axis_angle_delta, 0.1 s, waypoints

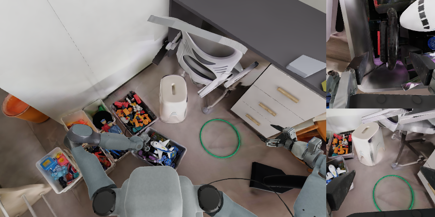R 303 -572 674, 71 40 -58, 48 -87 -1, 101. L 346 107 170, 14 -11 -98, -62 -78 0, 66. Camera 59 -25 1531, 41 -2 -91, -4 -100 0

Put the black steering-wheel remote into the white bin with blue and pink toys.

left position: 0.1 -0.1 -1.5; rotation: -0.34 0.18 -0.92 0.1; gripper: 6.5
